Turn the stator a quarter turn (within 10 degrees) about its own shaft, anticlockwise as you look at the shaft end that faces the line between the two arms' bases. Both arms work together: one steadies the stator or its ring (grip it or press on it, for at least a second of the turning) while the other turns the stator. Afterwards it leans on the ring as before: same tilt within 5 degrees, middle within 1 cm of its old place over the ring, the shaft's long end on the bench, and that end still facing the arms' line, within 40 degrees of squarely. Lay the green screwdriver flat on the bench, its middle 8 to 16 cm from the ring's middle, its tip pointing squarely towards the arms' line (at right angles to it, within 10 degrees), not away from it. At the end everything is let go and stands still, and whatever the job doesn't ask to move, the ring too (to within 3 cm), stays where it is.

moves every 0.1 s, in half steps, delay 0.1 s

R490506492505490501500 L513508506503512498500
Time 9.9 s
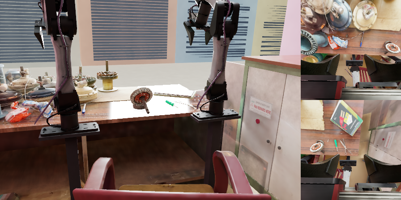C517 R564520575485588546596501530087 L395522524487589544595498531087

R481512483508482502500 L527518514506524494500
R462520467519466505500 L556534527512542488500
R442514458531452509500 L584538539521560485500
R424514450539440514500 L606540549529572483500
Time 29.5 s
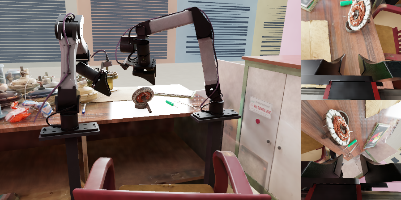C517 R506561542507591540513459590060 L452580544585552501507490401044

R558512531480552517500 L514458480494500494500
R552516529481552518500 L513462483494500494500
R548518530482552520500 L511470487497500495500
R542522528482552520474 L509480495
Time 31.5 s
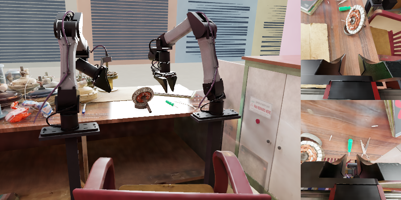C517 R527581561504600500589496545034 L453575541587550500508487401044

R492522498495516508500
R492516498498512508500
R495514499499508505500
R495514499500508504500
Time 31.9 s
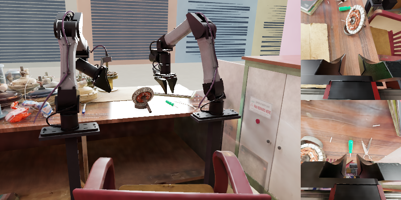C517 R527583561503600498591498541034 L453575541587550500508487401044

R496514498500508504500
R497510499500506504500
R497504502
R497500502
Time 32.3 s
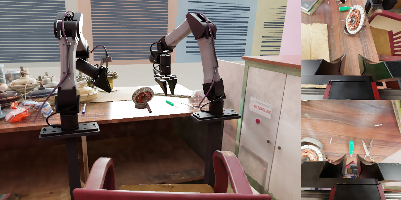C517 R527585560502600498592499538034 L453575541587550500508487401044

hold
hold
hold
hold
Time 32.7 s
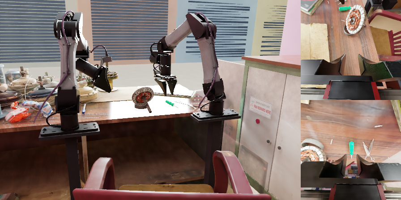C517 R526585560501600498593500537034 L453575541587550500508487401044

hold
hold
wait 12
R501518497
R502532496
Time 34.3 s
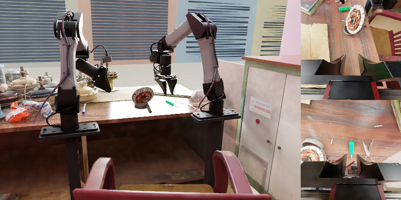C517 R526585560501600498593500537034 L453575541587550500508488401044

R501540497
R495538503
R492536510
R492534510
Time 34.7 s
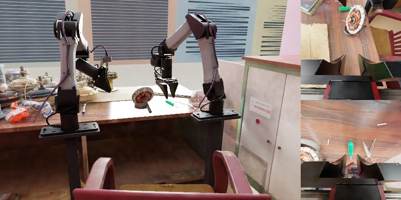C517 R528589559501600497593500537034 L453575541587550500508488401044

R493534509
R494534506
R494536506
R496538505
